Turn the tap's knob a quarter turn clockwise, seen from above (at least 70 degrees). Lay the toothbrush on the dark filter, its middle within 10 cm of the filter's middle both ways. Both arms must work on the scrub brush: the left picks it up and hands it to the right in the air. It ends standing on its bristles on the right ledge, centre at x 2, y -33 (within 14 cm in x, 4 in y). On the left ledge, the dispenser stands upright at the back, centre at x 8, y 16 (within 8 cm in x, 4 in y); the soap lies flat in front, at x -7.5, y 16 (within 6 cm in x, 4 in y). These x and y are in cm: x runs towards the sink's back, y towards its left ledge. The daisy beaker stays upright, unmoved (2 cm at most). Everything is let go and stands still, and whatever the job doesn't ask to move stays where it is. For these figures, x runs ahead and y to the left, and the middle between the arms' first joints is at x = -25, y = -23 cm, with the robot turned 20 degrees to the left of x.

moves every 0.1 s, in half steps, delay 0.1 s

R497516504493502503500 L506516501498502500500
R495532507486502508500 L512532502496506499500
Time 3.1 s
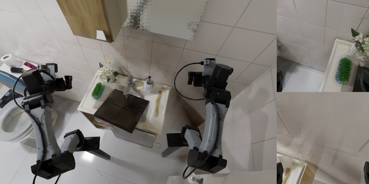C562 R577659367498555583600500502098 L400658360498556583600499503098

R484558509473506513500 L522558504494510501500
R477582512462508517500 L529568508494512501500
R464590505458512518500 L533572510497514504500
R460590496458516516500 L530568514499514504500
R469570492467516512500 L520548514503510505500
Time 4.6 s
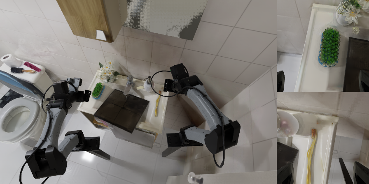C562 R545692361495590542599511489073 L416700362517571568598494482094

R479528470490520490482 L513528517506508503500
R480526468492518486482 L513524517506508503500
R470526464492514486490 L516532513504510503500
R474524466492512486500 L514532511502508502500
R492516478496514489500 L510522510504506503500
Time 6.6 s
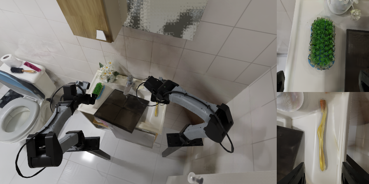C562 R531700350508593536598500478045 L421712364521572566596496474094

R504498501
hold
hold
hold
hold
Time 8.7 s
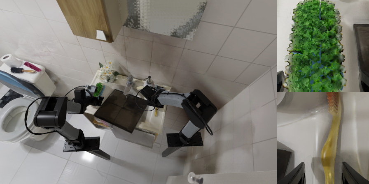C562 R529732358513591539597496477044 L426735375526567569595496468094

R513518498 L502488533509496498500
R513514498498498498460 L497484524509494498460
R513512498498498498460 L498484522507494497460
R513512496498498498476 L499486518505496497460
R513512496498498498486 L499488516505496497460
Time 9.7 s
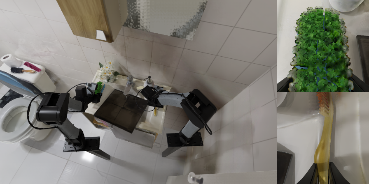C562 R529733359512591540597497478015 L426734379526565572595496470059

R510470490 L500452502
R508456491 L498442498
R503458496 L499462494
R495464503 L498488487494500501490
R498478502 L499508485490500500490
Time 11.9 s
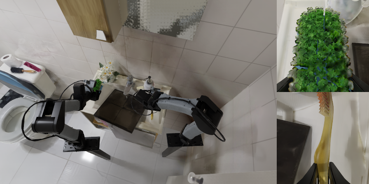C562 R519719347509591540598499480015 L426726379525564572595496470059

R432518483483512493490
R450520484485508495490
R445518481484506497490
R439520480480506496490
R422522481478506496490
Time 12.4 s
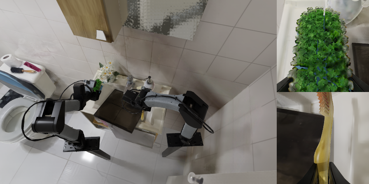C562 R505718347511593535597498475015 L426726379525564572595496470059

R439524480480504496490
R445526477481504494490
R441524476479504494490
R425526477479504494490
R447526478481502494490
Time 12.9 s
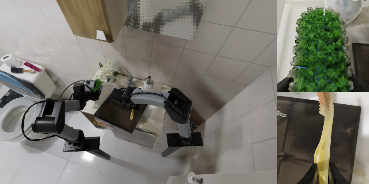C562 R488719348509595530596499472015 L426726379525564572595496470059

R454528475479504492490
R452530474478504490490
R441530476479504492490
R456560473482502490490
R477588469482500488490
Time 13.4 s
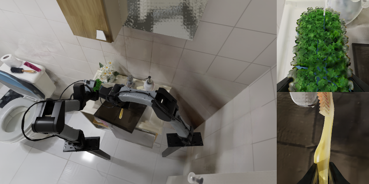C562 R475719348509596525595499469015 L426726379525564572595496470059

R487588471482498490490
R491594472481498492490
R494592470481498494490
R496582471480498496490
R498574469480496496490
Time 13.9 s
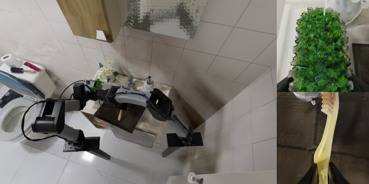C562 R474724348513596526595496468015 L426726379525564572595496470059

R498568469480496496521
R498566469480496496521
R500562469481496494518
R507550475485496493500
R508534481489496494500
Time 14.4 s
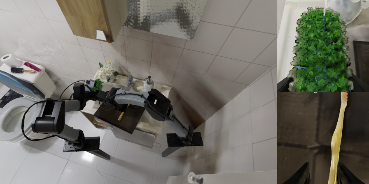C562 R473731346512597520595495468034 L426726379525564572595496470059

R506516489495496495500
R501480496498498500500 L494494478
R502450502502500502500 L486486457
R502438511503504515512 L484476434498500498490
R500428518507508528512 L483470421495500493490
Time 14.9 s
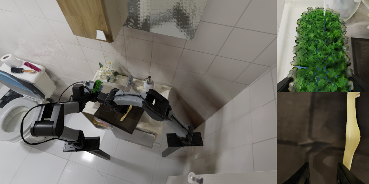C562 R473732344513598516595493470040 L425723374526562574595496470059

R500430520508508530506 L489484431491500492490
R494426529512512541511 L508488428481498480490
R489430537513516547511 L525490423473496470490
R490446531511514539506 L522498437475496473490
R481440535512516545511 L530494439472494464490
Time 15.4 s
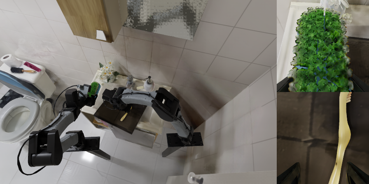C562 R476725345497598518594509466056 L425713364530558576595489470059

R479436537514516552511 L538498438468492457490
R486430538515518558513 L547486434465490450490
R483418544516520562507 L551472435468488447490
R477410546518520567509 L554470441466488444490
R477412542518520567506 L555468448466486444490
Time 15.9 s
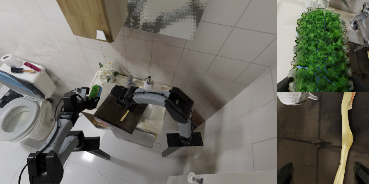C562 R477719349474593524585534460075 L433708354543557571589462476059

R485412538518518567509 L555462460466484443490
R489408537520518567506 L557456468468484443490
R494402533521516569509 L556450482470482443490
R498398532523514570506 L557446491472482444490
R503394527523512570508 L557444501474480446490
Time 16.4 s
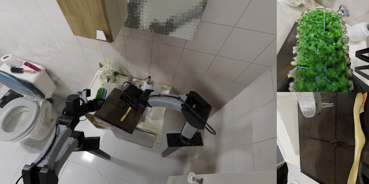C562 R481711351450580534567560456089 L445703347557552563573433489059

R505390525525512570506 L556438515478478447490
R510386520527510570506 L558430528482476446490
R517384518527510570500 L558424538484474444490
R521380516529508571500 L559426542484474444490
R526378515529508571500 L559422544486472444490
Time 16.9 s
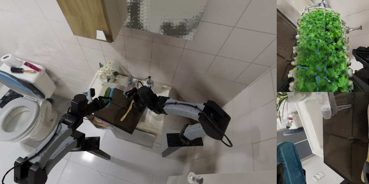C562 R488702351430556544542582461097 L458697347568544559551414506059

R526376511529508571500 L560416546489472443490
R525380509528506567500 L556414546490472445490
R515392509524504556500 L539418542497476455490
R511404508521504547500 L531422541498478459490
R509414508519502538500 L526430536499480463490
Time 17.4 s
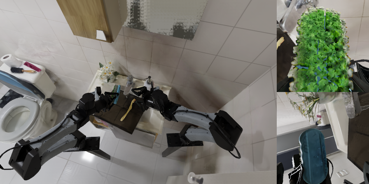C562 R493692351420531551516593468097 L468692350572533561527406519059

R511424506516502534500 L526438534498482467490
R511428508514504531500 L525444527500484469490
R509436506513502527500 L519446528501486476490
R507442505512502523500 L515448525502486478490
R505446505513502519500 L515450525502488478490
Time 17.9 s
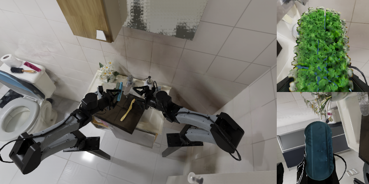C562 R494688351418523552508595471097 L473688352572526564514404524059

R505448505511502518500 L516454523502488480490
R505452505511502516500 L516456523500488480490
R505452505511502516500 L514456521501490482490
R503458505509502514500 L508456520503490484490
R502472502506502509500 L504460519504492489490
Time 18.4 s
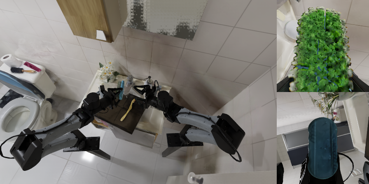C562 R495683352417516553502597474097 L476686353573523565507404526059

R502488502 L503464517504492491490
R502496502 L503468517503492493490
L503468517503492493490
L503470515503494493490
L502474513503494494490
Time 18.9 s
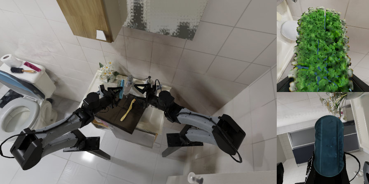C562 R495682352417513554500597476097 L476684354572520566504403525059

L500486508
L499496504
hold
hold
hold
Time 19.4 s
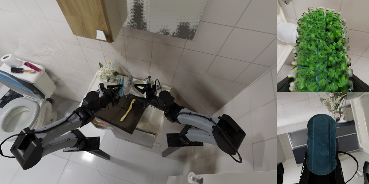C562 R495682352417513554500597476097 L476682356571519568502403524059

hold
R484504511
R467504522498498500500
R443504540496498499500
R427488549499496504500
R430472545502496509500
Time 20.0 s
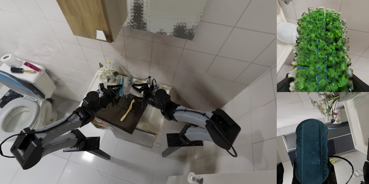C562 R489686357417519553504596471097 L476682356571519568502403524059

R428474545504496509500
R424478544504496509500
R437484533505496507500
R444486524505496507500
R452484517505498507500
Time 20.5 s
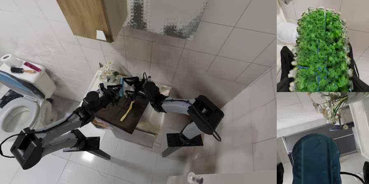C562 R478686365417518553503596471097 L476682356571518568502403524059

R459484514505498507500
R470486506503498507500
R483486503503498505460
R485488501503498505460
R485488501503498505460
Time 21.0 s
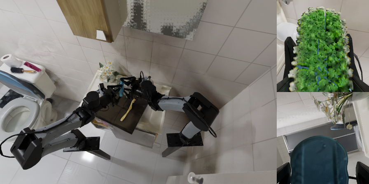C562 R475685367416517552502596472061 L476682355571519568502403525059

R485490501504498503460
R488490500504498503460
R488490500504498503460 L502496500
R490488498502500502460 L502496498
R492488498 L505496497502504498533
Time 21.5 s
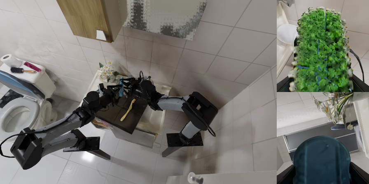C562 R474686367416517552502596472059 L475683356569520569502403525059

R493488497 L505496497502504498533
R495490495 L505496497502504498528
hold
R509504506 L500508500
R509504506 L498510500
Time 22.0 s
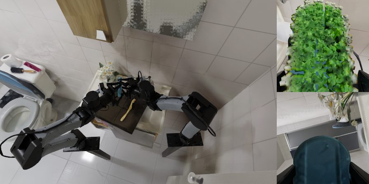C562 R472684366415515551501596473059 L476681356571517568501403523090

R507504503 L498510500
R532506502500500498490 L482508486
R557508499499500494490 L468504473
R573516492500500480490 L460506466506502509500
R571514479502498468490 L458522465511506516500
R563532471501496453490 L480542486519510526495
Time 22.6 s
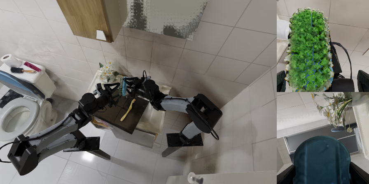C562 R481683367418518554504596473059 L472675351573511568500401516090

R563552469497494442490 L501560504524512535495
R565568470494496436490 L519560516530516536493
R568570473495496434490 L522548521538518534500
R568558475497496434490 L522534523543518531494
R572548477500498437490 L522514521550518528500
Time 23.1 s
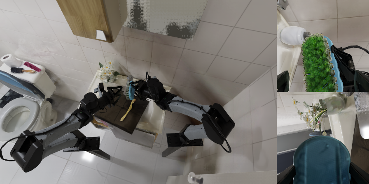C562 R492691362427545551535589472059 L475685354576517563522402500081

R575544480500500437490 L524510521552520526495
R578544478500500437490 L522508521552520526500
R580544479500500435490 L522504523552520526495
R581542479500500435490 L524500523554520525500
R582540477500500435490 L528494526554520525495
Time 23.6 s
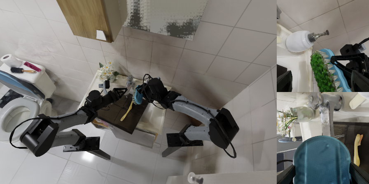C562 R504698360446567551563572472059 L480691359580516557537412472073

R582538477500500435490 L527498528554520525500
R582534475500500435490 L525500527554520525494
R583534473500498435490 L525504527552518526500
R584532476500500435490 L524508525552518526494
R586534476500500435490 L524508525552518528500
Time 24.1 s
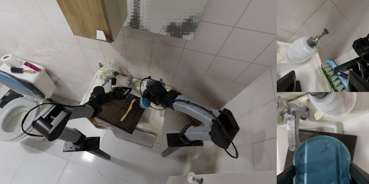C562 R516704356472581552584547472059 L486693364585514551545431444065

R586534476498500435490 L524512525550518528495
R588536476499500433490 L524516525549518530500
R588536476499500431490 L524520525547520530495
R590532477499500431490 L521524527547518530500
R581552479500500439490 L519526526543518529494
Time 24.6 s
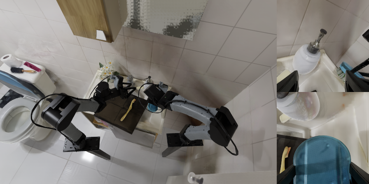C562 R527710353499586552594518472059 L492695370588514545546459421057

R573566482500500449490 L516528521537516528500
R563570482498500459490 L511526514530514524500
R545562488500500469490 L508530512524510523500
R529546496502500480490 L506534511518508522500
R521540496503498484490 L506536511515508519500
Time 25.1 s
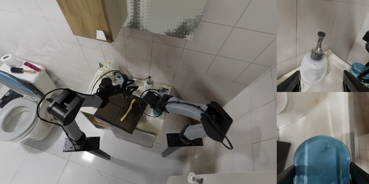C562 R534721351514585551596501472059 L496696373590515541543484411054

R521536496503498486490 L504534509509506516500
R522532494501498486490 L501532506507506516500
R522524494501498486490 L499528504502504513500
R522522492499498485490 L499526506502504511495
R524522490499500485490 L501530506502504511495
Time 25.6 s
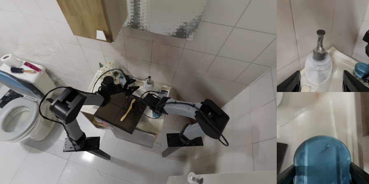C562 R533726352513584552596502472059 L498697374591517539540495408051

R527526489499500484490 L501532506502504513500
R529528487497500483490 L500532508502504513500
R529522487499500484490 L499528506500502510500
R529522485495500485490 L495526503497502507500
R530522481493498484490 L494528501495500507500
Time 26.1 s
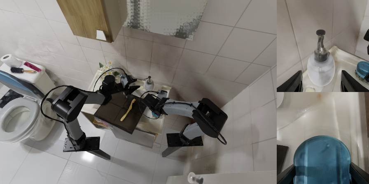C562 R532727353514583554596503472059 L499698375591518538538502408049

R530522479493498484525 L494526499493500507500
R530522479491498484525 L494526501491500506500
R530520479491498484523 L494526501491500504500
R526514483492498486500 L494522501491500504500
R519506487496500489500 L496514501495498503500
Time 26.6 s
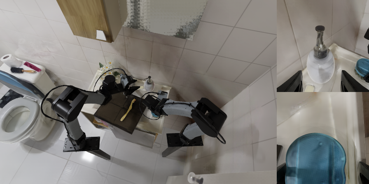C562 R535730351516584552596499472084 L498700375591521537538501407049

R514502492497500493500 L498506500
R509500496
R507500497
R504500499
hold
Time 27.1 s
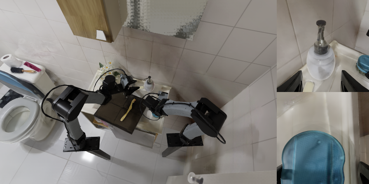C562 R536730350518584551596496472084 L498701375590522537538500407049

hold
hold
hold
hold
R493482503 L517504505500496500500
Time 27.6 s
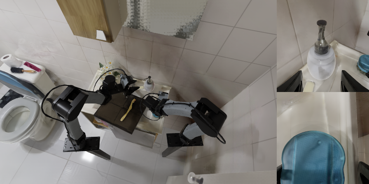C562 R536730350519584551596496472084 L498701376590522538538500408049

R487466504 L535508511498492500500
R488440500 L561512522498486498500
R488416498 L579510532501482496500
R493426497501502506500 L563500533501482494500
R527444499493500507500 L556496539501484494500
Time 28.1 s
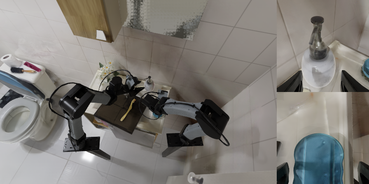C562 R535721350518583552596496474084 L509706377588524541543500410049

R559462501483498505500 L554492545501486494500
R551474500482498507500 L541490539501490494500
R547486497478492508500 L537504530499494496500
R546498495474484509500 L535514519
R561500500471486511500 L531524518
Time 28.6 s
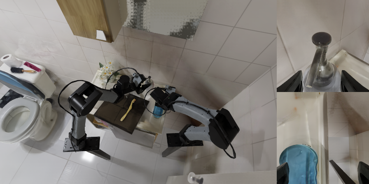C562 R547716351519588544596494471084 L517706384586522546547501412049

R561496500473482515500 L520528510
R553496498473478515500 L509518504
R549494501472476517500 L506514503
R544490504476474518500 L504514503498498502460
R532484512482474519500 L504514503496498501460
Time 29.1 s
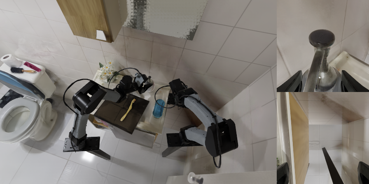C562 R565716350516595527596492472084 L519706385587519546547502411031

R513484515488476518500 L500524502493498505470
R505486515493478517500 L502510502493498505470
R501484516495482515500 L502500500493498505470
R505484517497488514500 L502492500493498505490
R497484518502490513500 L500492500495498503490
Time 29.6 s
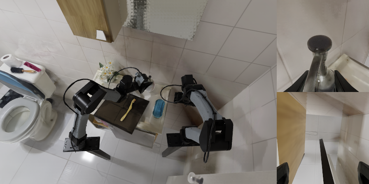C562 R571716351510598519598494480084 L520706385587520546547501412031

R491486517504492513500 L498486500
R486486518506494511500 L498480500
R486486518506496511500 L498476500
R486484520506498511500 L498470500
R486484520506498511500 L498464500
